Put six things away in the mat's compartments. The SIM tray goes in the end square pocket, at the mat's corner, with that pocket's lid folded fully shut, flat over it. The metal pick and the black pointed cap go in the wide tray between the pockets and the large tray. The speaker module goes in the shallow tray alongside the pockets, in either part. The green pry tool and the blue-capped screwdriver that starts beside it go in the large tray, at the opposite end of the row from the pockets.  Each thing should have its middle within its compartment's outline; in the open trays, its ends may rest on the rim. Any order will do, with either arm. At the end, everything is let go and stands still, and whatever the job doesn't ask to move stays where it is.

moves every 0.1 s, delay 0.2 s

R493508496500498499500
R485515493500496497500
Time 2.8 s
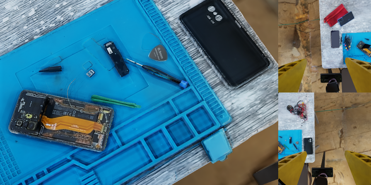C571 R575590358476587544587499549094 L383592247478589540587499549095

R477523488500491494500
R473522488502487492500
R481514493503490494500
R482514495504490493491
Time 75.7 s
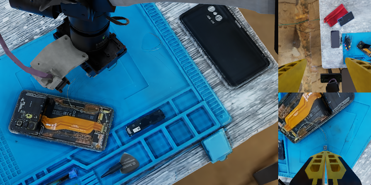C571 R479660316489599490430499571000 L383592247478589540587499549095

R498491500500500500509
R498488499500500500509
R498488499500500501521
R499493498500500500516
R502500497499500499511
R501503497
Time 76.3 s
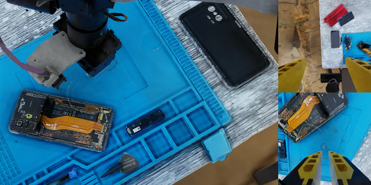C571 R478657316487599490430498571023 L383592247478589540587499549094

R501506497
R501507497
R500506497
R499502498
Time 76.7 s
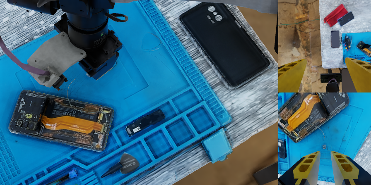C571 R479659316489599490430499571026 L383592247478589540587499549094

R498501498
R499501498
R499501498
R499501498
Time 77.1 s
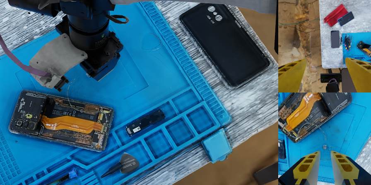C571 R479659316488599490430499571026 L383592247478589540587499549094

R499501498
R499501498
R499501498
R499501498
R499501498
R499501498
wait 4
R499506500500502500500
R499511499500503500500
R499515498500503499500
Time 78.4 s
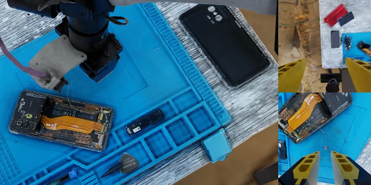C571 R479659316488599490430499572026 L383592247478589540587499549094

R502520498
R503521499
R504523500
R504519500
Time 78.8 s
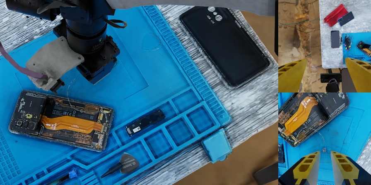C571 R477661315486599490432498573026 L383592247478589540587499549094

R504516500
R505515500
R506515500500500497500
R506515500500500496495
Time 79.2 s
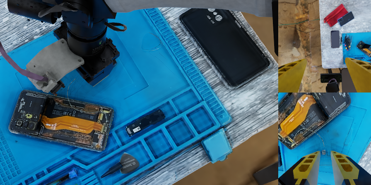C571 R477662315485598490432497573026 L383592247478589540587499549094

R507515499500500496495
R505511500500500497492
R504509500500500498492
R502506500500500498492
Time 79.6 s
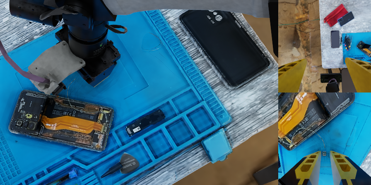C571 R478664315487599490432499573019 L383592247478589540587499549094

R502506501500500499493
R502495501501500499495
R503485501
R502475501501500499495
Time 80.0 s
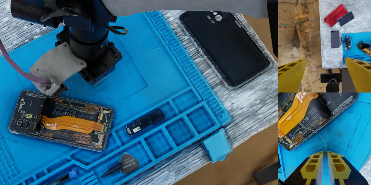C571 R478664315487599489432499573009 L383592247478589540587499549094

R501466501501500499495
R499469501501500501495
R502479501500500500506
R505488500
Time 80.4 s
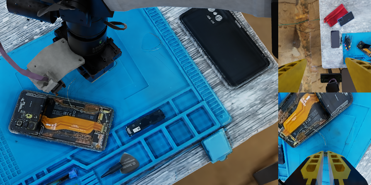C571 R477659315487599490432498573009 L383592247478589540587499549094

R503488500
R501488501
R499488501
R498489501
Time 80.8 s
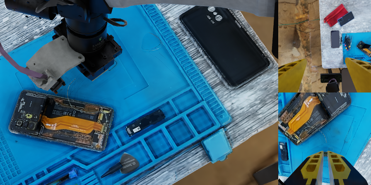C571 R479659315489599490432500573009 L383592247478589540587499549094

R498491501
R499494501
R500495501
R499495501
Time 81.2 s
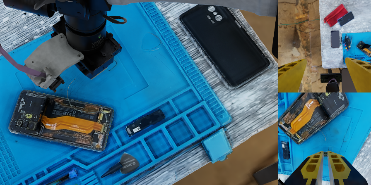C571 R478657315489599490432500573009 L383592247478589540587499549094

R499496501
R499496501
R499497501
R499497501
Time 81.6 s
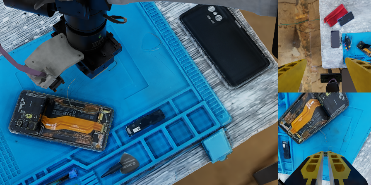C571 R478657315489599490432500573009 L383592247478589540587499549094

R499497501
R499497500
R499497500
R499497500
R499497500
R499497500
R499497500
R500498501
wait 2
R501502499
R501503499
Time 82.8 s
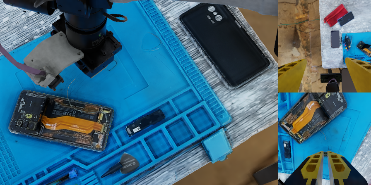C571 R478655315488599490432499573009 L383592247478589540587499549094

R501503500
R508495497500502499500
R515488494500504499500
R526484489500505500500
R531481485501506501500
R531484483501506502500
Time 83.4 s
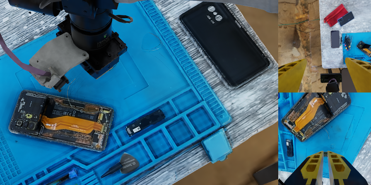C571 R483654314489599490434501575009 L383592247478589540587499549094

R529490482501506502500
R529497482501506502500
R532501482501506501500
R520501488501505502500
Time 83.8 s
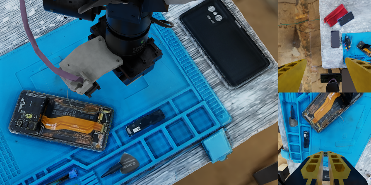C571 R496649308489599490437500578009 L383592247478589540587499549094

R520501488501505502500
R522504487501505503500
R532506483501505501500
R523504487501504501500
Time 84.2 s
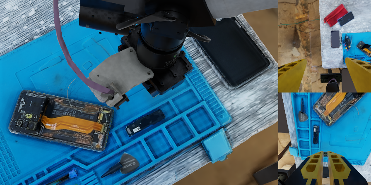C571 R507649304487599491441500581009 L383592247478589540587499549094

R519505488501505502500
R522510487501506502500
R530515485500506500500
R522511487500505500500
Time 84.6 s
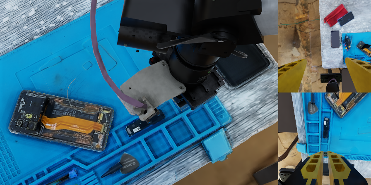C571 R517650299486599492444499583009 L383592247478589540587499549094

R511513492501505501500
R505517495501505502500
R506520495501505501500
R505518496501504501500
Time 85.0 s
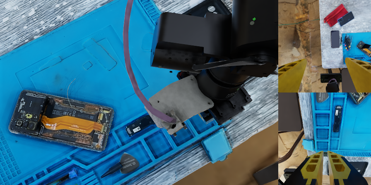C571 R525654295487599492447500585009 L383592247478589540587499549094

R500512497501503502500
R497510498
R496510499
R496511499
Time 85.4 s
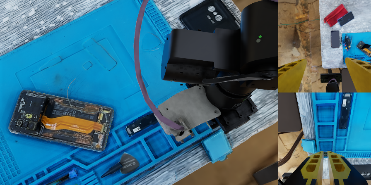C571 R528658295487599493449499586009 L383592247478589540587499549094

R497512499
R498514499
R499514499
R500513499
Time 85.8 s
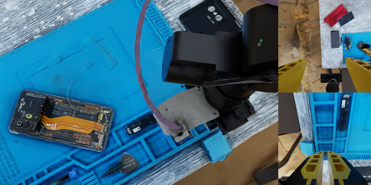C571 R527660295484598493450498586009 L383592247478589540587499549094

R500511499
R501511499500501497500
R501510499500501496500
R502511499500501496514
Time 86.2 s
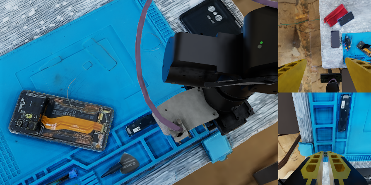C571 R526660295483598493450497586009 L383592247478589540587499549094

R502508499500500497509
R500504499
hold
hold
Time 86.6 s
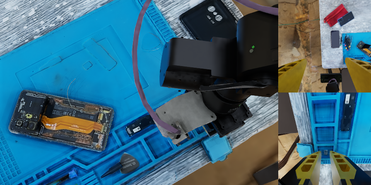C571 R527663294486599493450499587018 L383592247478589540587499549094

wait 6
R500488500
R501477500501500500500
R501469496509501503505
R501464493516502507505
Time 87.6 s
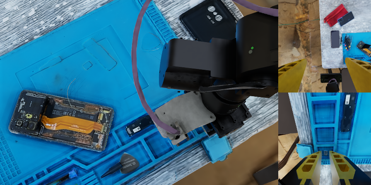C571 R527662294487599493450499587018 L383592247478589540587499549094

R504467489522502510511
R506473490524505510509
R511483491526507510513
R514489492527509510509
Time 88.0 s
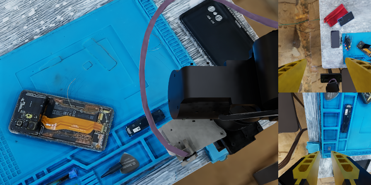C571 R527654288479597509447481583031 L383592247478589540587499549094

R514493493527509511510
R511493494527510513506
R508498497528510514500
R507504500529510513500
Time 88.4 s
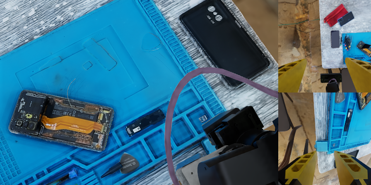C571 R532653280471590532450457575044 L383592247478589540587499549094

R505507505525509512500
R502506509519508511500
R498502510514507511500
R498498509510505509500
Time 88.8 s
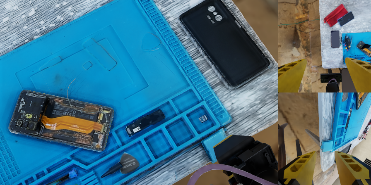C571 R535658277467578554457437565044 L383592247478589540587499549094

R498499507507503506500
R498500506505502505500
R498503506504501504500
R498505505504501503500
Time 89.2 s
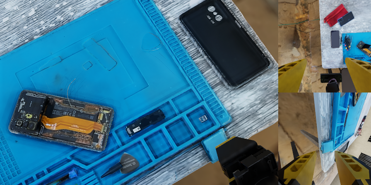C571 R535659278465573559463431562044 L383592247478589540587499549094

R497505504503500503500
R497503503503500503500
R497500504503500503500
R497497504503500503500
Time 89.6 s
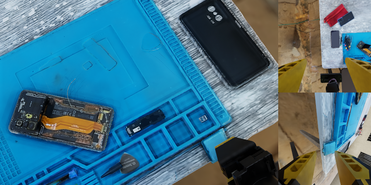C571 R535662278465572560464431562044 L383592247478589540587499549094

R498496504503500502500
R498496504503500502500
R499496504503500502500
R499497504503500502500
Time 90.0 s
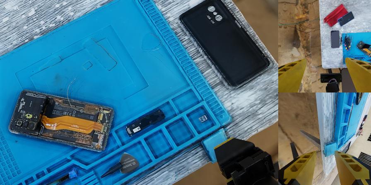C571 R535662278465572560464430562045 L383592247478589540587499549094

R500497503
R500498502
hold
hold
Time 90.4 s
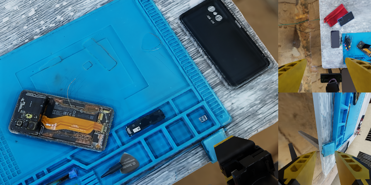C571 R534661279463570562466428560045 L383592247478589540587499549094

R498500504
R496500508
R494498510
R493494510
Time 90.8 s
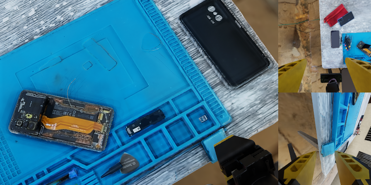C571 R534662279463569562465428560045 L383592247478589540587499549094

R492489507
R492484504
R493481503
R494478503
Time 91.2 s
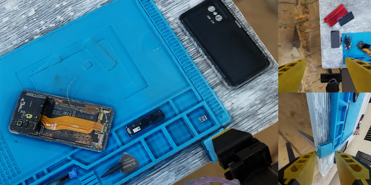C571 R533661282464569563464428559045 L383592247478589540587499549094

R492476507
R490474510
R488474513
R486474515
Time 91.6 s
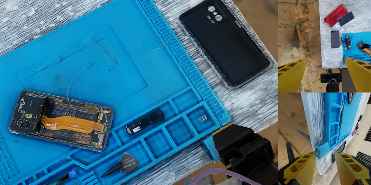C571 R533656284464570562465428560045 L383592247478589540587499549094

R485477516
R483479518
R482484518
R479488518498498502500
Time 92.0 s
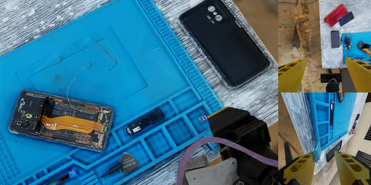C571 R531652289466570563465428560045 L383592247478589540587499549094

R478494517498497502500
R479499516498497503500
R481505512498497503500
R485508508497497503500
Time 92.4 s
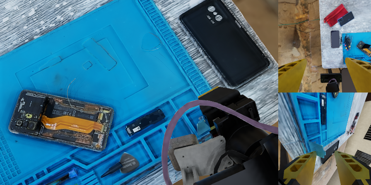C571 R527651296467569564464428560045 L383592247478589540587499549094

R487507504497497503500
R489509502497498502500
R490510500497498501500
R491511500497498501500
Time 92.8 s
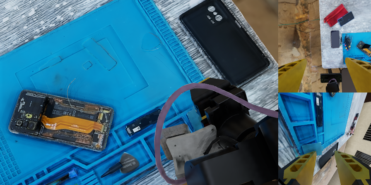C571 R525653299465569564464427559045 L383592247478589540587499549094

R492511500497499501500
R493511500497499501500
R493511500497499501500
R494509499497499501500
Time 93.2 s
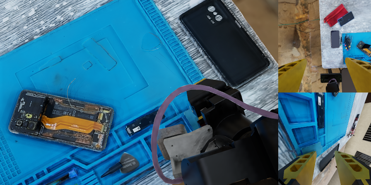C571 R524656300465569564464427558045 L383592247478589540587499549094

R494506499496499502500
R494505499496499501500
R495505499496499501500
R496505499496500501500
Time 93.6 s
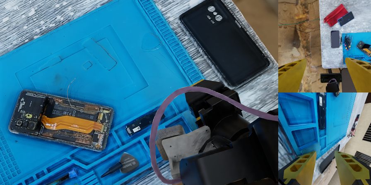C571 R523656300464568564464427558045 L383592247478589540587499549094

R496505499496500500500
R497505498496500500500
R497505498496500500500
R497505498497500500500
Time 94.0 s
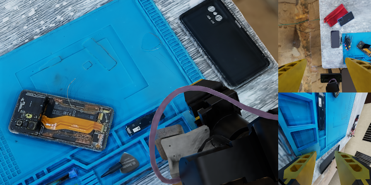C571 R523656300464568564465427558045 L383592247478589540587499549094

R498505498497499500500
R498505498
R499505498
R500505498
